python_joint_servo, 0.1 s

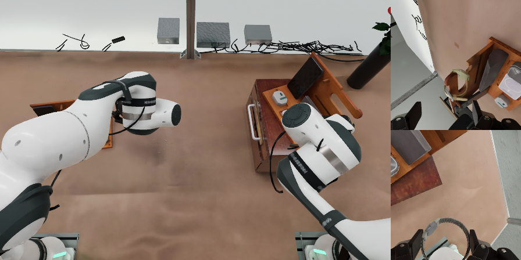R joints -11 -42 48 -151 -6 97 44, 260 -467 284, -9 -66 -74, -32 -69 65, 69. L joints -67 27 27 -112 52 104 -8, 540 324 214, 42 79 -45, -67 -6 -74, 74. Camera 14 7 1021, 45 -3 -89, -1 -100 2
right.servo_j([-0.198, -0.739, 0.835, -2.633, -0.099, 1.695, 0.775])
right.gripper.move(0.069)
left.servo_j([-1.171, 0.469, 0.467, -1.949, 0.907, 1.808, -0.141])
left.gripper.move(0.074)

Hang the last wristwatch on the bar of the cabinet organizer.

right.servo_j([-0.293, -0.611, 0.799, -2.511, -0.219, 1.562, 0.618])
right.gripper.move(0.029)
left.servo_j([-1.174, 0.481, 0.454, -1.916, 0.861, 1.763, -0.102])
